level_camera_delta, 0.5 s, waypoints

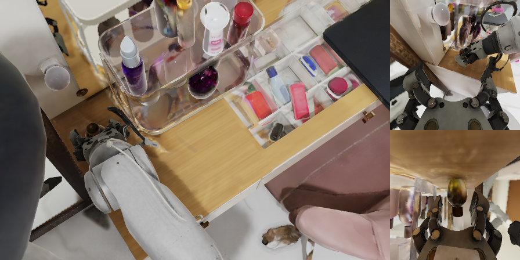R -199 910 345, -34 73 59, -86 1 -51, 68. L -287 826 268, 57 24 79, 82 -3 -57, 121. Camera 953, 0 93 36, 100 0 0

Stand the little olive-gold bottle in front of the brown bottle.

R492510509499499501459
